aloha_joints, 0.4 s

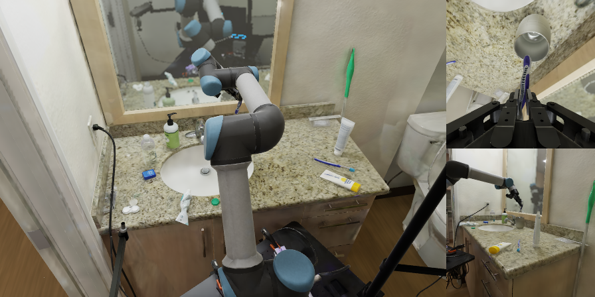R joints -212 -51 56 -107 -125 -124, 672 -435 234, -17 -58 -79, 99 -8 -15, 9. Camera -204 453 995, 56 -51 -65, -67 -74 0
[-3.704, -0.882, 0.970, -1.868, -2.190, -2.166, 0.11]

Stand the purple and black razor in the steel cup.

[-3.704, -0.874, 1.006, -1.911, -2.191, -2.166, 0.00]
